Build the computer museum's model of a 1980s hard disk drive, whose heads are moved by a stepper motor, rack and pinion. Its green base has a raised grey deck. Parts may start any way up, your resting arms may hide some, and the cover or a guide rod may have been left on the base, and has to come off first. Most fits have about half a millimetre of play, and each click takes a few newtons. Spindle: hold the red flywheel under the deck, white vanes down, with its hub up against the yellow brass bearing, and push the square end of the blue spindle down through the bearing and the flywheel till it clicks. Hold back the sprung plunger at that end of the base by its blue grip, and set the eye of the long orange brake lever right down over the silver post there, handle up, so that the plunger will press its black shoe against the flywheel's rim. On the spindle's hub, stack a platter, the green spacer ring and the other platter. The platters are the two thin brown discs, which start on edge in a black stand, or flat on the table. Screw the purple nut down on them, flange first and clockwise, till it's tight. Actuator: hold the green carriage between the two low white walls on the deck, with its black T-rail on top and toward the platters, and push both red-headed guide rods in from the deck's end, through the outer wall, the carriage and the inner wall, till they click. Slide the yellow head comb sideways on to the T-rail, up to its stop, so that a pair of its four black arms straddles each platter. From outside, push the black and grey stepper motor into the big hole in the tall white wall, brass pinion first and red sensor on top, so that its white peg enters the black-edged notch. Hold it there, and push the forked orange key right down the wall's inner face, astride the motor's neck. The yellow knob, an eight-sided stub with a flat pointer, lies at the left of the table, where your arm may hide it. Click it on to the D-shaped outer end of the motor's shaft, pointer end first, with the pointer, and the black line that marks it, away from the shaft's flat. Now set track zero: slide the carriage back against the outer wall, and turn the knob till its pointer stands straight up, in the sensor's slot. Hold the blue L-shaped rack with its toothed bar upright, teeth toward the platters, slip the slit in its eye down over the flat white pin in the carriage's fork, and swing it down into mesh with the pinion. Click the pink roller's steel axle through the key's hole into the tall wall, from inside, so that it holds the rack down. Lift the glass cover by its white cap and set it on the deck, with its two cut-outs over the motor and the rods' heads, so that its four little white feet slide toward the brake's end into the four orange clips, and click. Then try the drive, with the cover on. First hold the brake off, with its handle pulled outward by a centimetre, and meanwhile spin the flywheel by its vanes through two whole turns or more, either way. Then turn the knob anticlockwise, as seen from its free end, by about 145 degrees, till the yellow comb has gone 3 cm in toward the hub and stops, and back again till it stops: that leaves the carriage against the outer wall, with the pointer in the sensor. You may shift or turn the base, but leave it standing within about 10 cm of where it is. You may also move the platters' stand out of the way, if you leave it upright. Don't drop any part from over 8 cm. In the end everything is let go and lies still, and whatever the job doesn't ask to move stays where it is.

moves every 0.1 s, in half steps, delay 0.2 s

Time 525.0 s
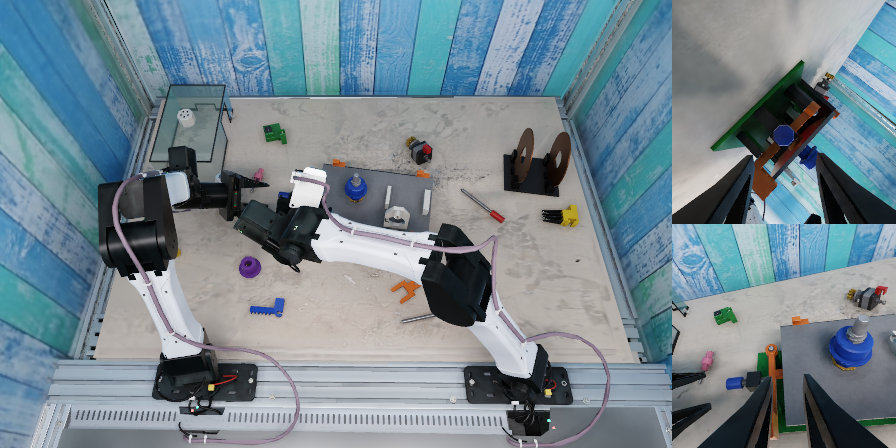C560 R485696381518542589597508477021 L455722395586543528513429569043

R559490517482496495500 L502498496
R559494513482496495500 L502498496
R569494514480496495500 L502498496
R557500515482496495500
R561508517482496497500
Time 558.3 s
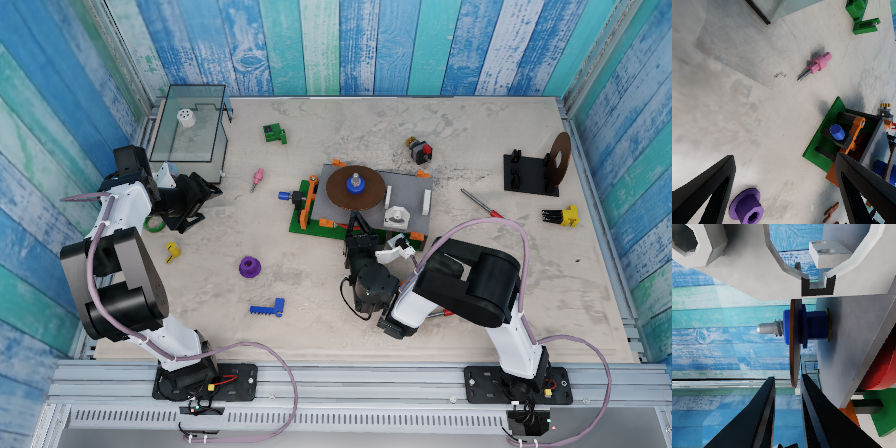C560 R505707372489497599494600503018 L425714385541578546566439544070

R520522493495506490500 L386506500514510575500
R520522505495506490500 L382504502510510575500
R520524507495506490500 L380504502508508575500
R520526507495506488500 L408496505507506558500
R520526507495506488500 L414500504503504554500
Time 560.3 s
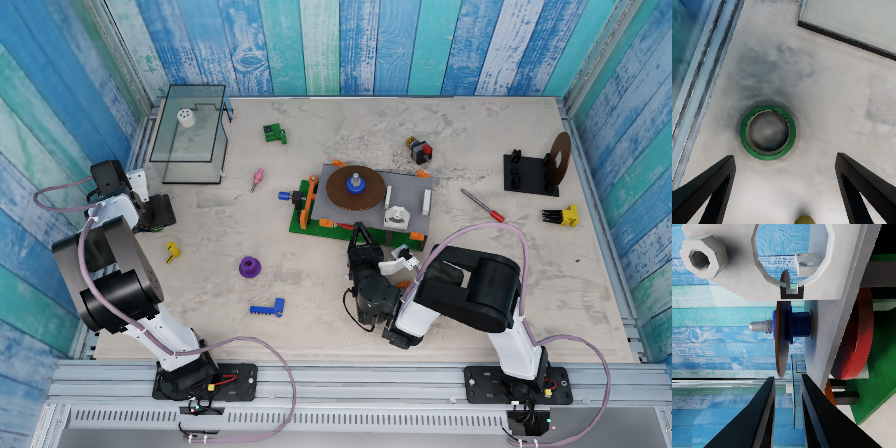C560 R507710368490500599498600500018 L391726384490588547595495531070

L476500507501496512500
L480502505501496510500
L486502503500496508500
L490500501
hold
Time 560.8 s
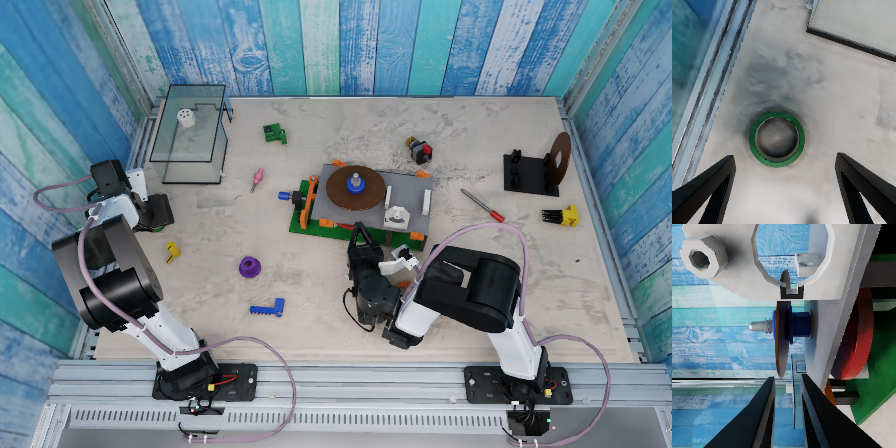C560 R507710368490500599498600500018 L389726385486587547595498532070

hold
hold
L504502498
L504502498
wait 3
L495514510504502500500
L491524518
L487528523506502502500
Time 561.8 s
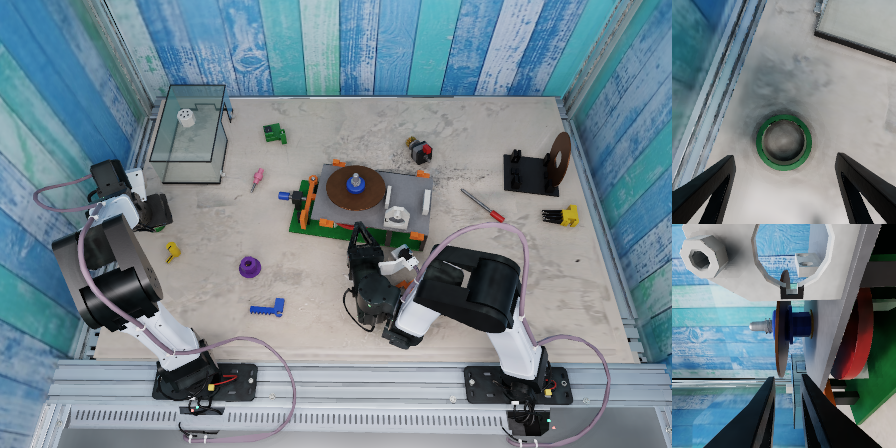C560 R507710368490500599498600500018 L388726385483587547594500533070

L489526519
L491516516506500502500
L493514514
L493512512
L495512510
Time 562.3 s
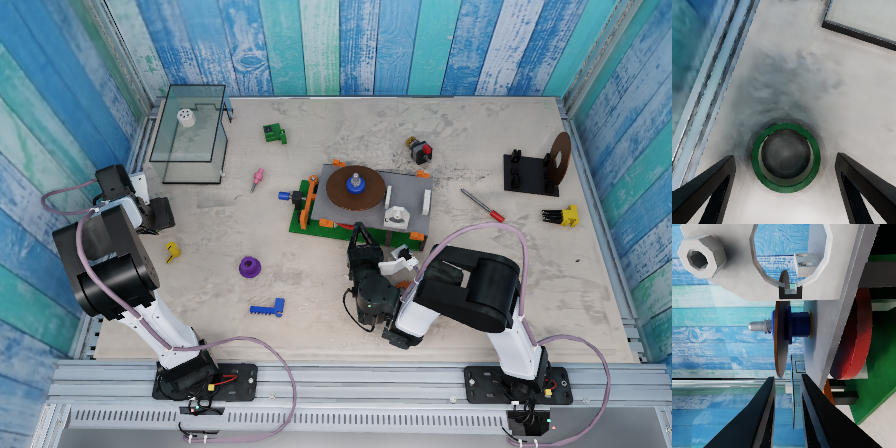C560 R507710368490500599498600500018 L386732387483586547594501533070

L498512504500500500500
L500512502498500498500
L500512500
L500508502
hold
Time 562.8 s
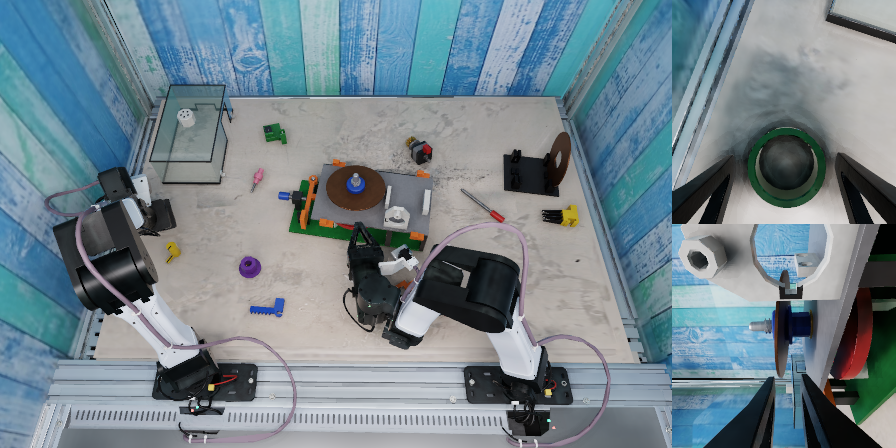C560 R507710368490500599498600500018 L386735387483587547594501533070

hold
hold
hold
R498490500497500490500 L500500502500500500478
R496480502491498480500 L500498502500500500478
R501450510489500477500 L500498502500500500460
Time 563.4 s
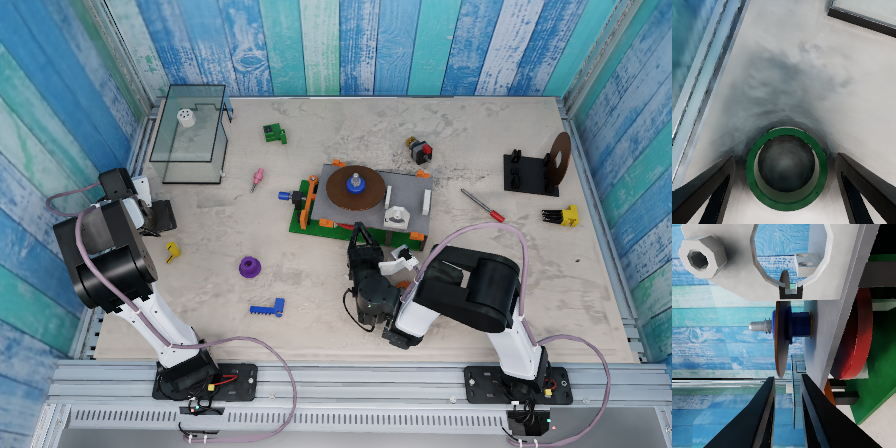C560 R507710368490500599498600500018 L386736387483587547594500533066

R507416518493502482500 L500498502500500500460
R509412522495504488500 L498498502500500500460
R520434535493506484500 L502492494498500498460
R530454548489510479500 L505488488494500498460
R539456560489512479500 L509482482490500495490
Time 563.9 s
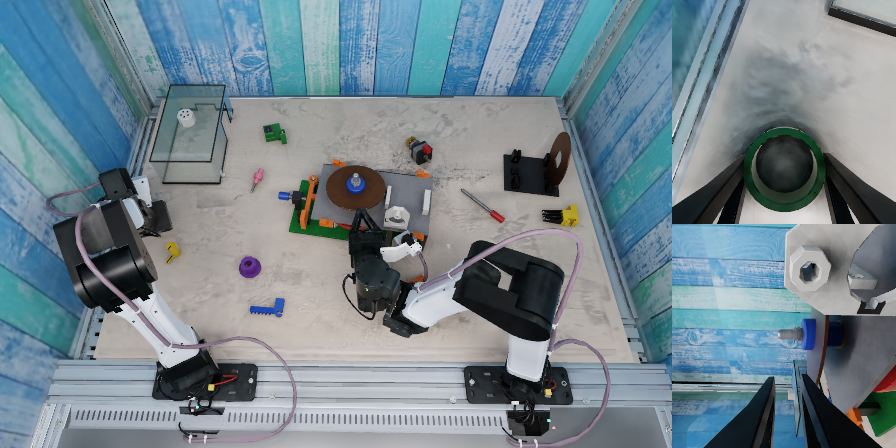C560 R508699371493503600504600497018 L386736387483587547594500533051

R526464541493506486500 L507482482490500495490
R526462535493504488500 L511466483490500495490
R532458536491506488500 L513452483490498495490
R544444548491510490500 L515436485492498496490
R534446536494506494500 L512438491
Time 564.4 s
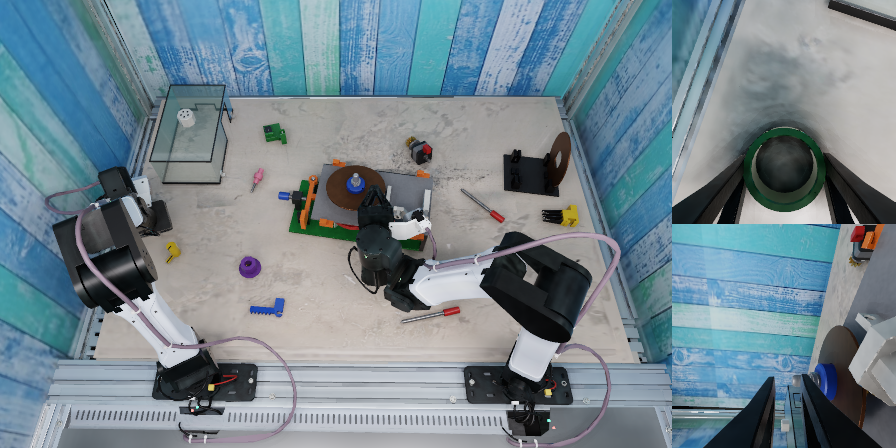C560 R516694381505508600512599491018 L387736386485589543594500533051

R537452528492504494500 L528426505498500498490
R543456526490504491500 L545420512
R556444535490508491500 L559408521498502500490
R566432535492510494500 L571404524500504500490
R565434527490510493500 L573406520500504500490
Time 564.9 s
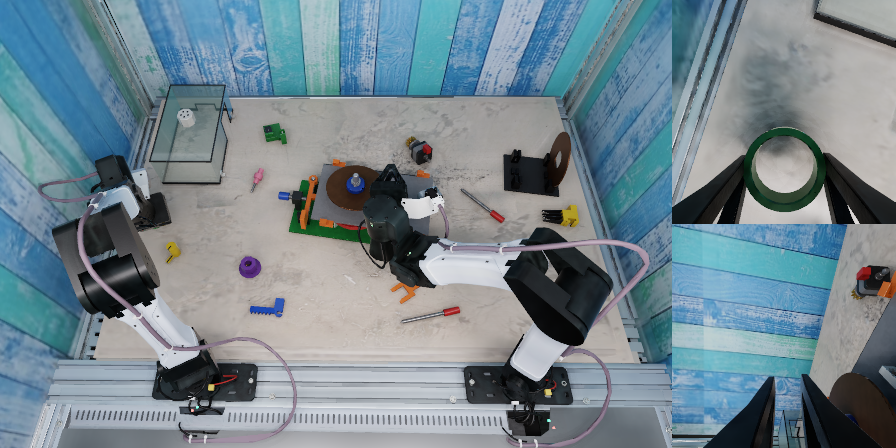C560 R525688390515512598516598486018 L390728387487591540595499532051

R565440521490508491500 L571412514500504500490
R545454512490504493500 L554430503
R550456507490504493500 L556434505500502502490
R554452505490504493500 L562432509502502502490
R568440507490508495500 L573424520504504502490
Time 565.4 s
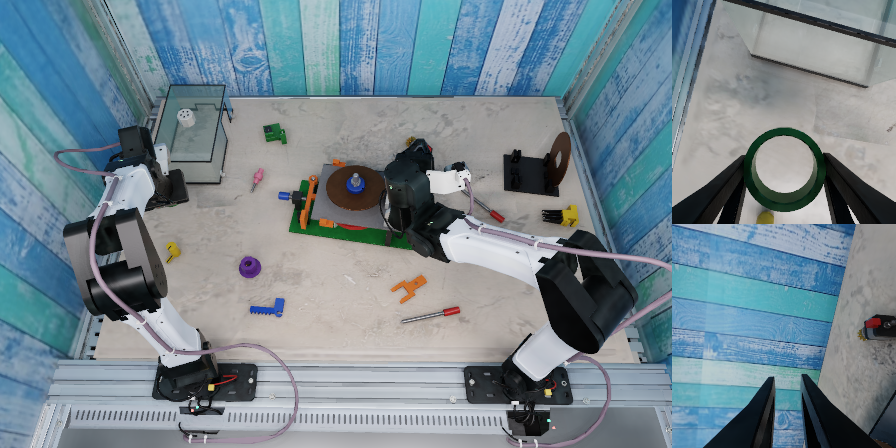C560 R538679397526515595518596480018 L402717393489590542597499526051

R554444503494506498500 L557432515
R554444497492506498500 L558438511502502502490
R559450491490504495500 L564446509500502502490
R575444492490508495500 L579444516500506502490
R559448489494506498500 L564456511
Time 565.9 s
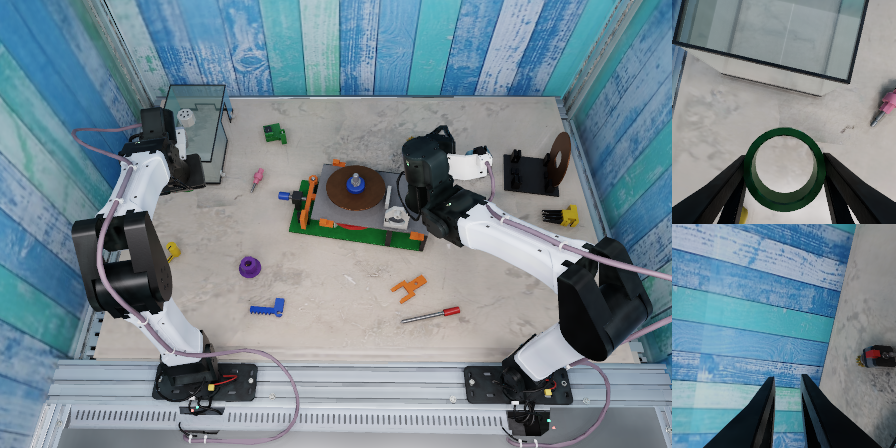C560 R549673400534519592519595474018 L413709398490589544598500521051

R555446485492504498500 L560466505496502500490
R559450481490504497500 L564474499492502502490
R575442478490508497500 L580470502492504502490
R559448477494506498500 L564472499494504502490
R556452469494506498500 L560472495496502502490
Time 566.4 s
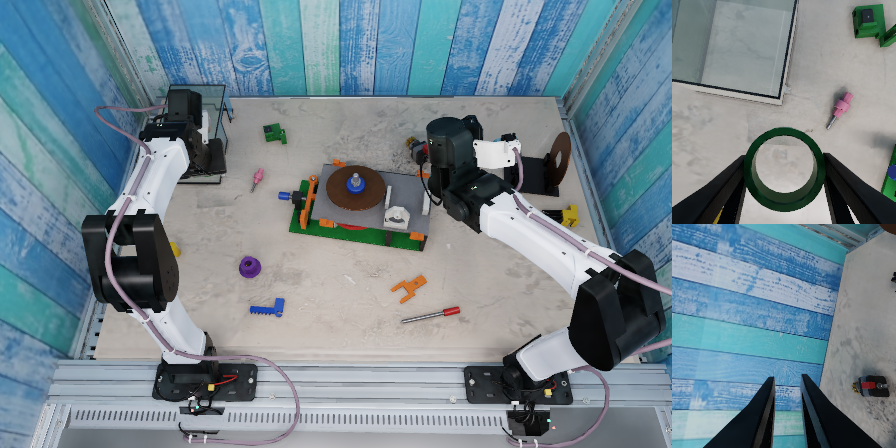C560 R562667400542522588518593468018 L427702403493588546599500515051

R558458463490506497500 L563474491494502502490
R574452458490508497500 L574468494494502504490
R558452463494506500500 L565472491
R556454457494504500500 L563474485496502502490
R556460453494506500500 L561474479496502504490
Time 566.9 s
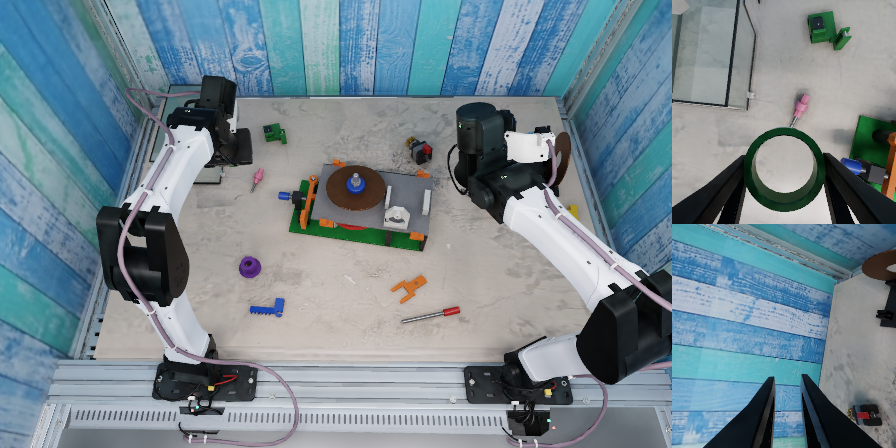C560 R576661397550525583516591462018 L442697406496588547600500509051

R571460446492508500500 L573468482496504504490
R552460453496506500500 L563472485
R540458456500504502500 L561474481496502504490
R532458462502502502500 L559476475496500504490
R540454460504504502500 L572470472498502504490
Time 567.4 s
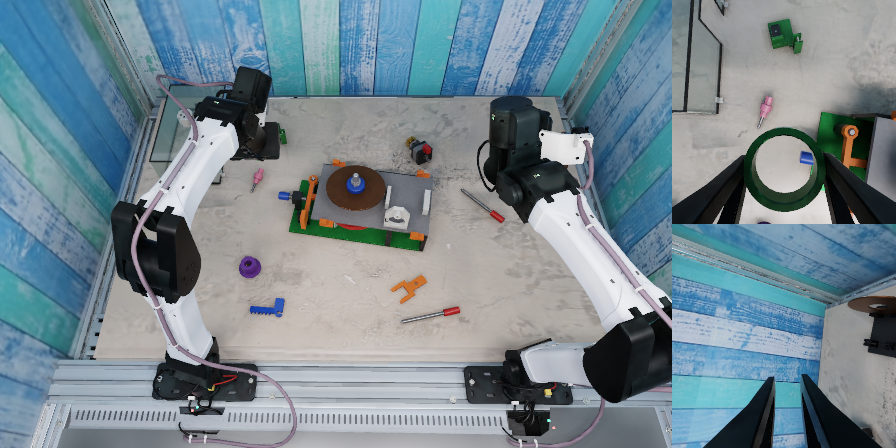C560 R587656392557527578513590459018 L456692405499588548600500503051

R532456464506502502500 L559474473
R516462471506498502500 L557474473498502504490
R503472478 L557476473498502504490
R499478482 L572472472500504504490
R501480482 L560478471
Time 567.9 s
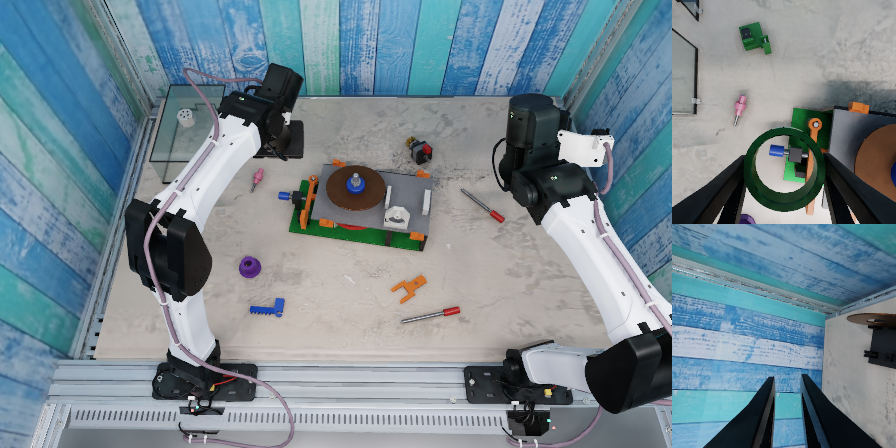C560 R593652389560527576511591460018 L469688403501587549600499498051

R501478482 L560484471500502504490
R501480484 L559490473500502504490
R501484490 L573492474502504504490
R500494496 L563492473
L561492473502504502490
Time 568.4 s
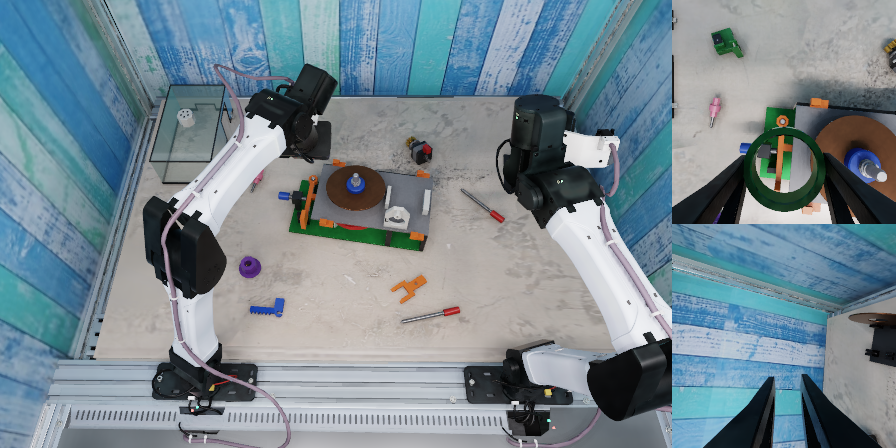C560 R593650387558526577511591461018 L483685401505586550600499492051

L561490473502502502490
L557490475502502502490
L567498473504504500490
L565506473504504498490
L553522481506502498490
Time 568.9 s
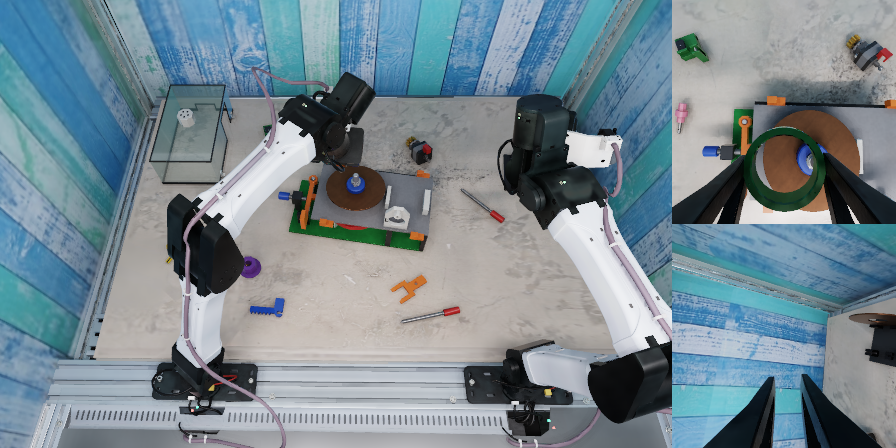C560 R593649386558526577511591460018 L498685397509585551599498486051

L544534492508502496490
L526548497506500498490
L512546499506498498490
L510522501508498496490
L510510501508498496490
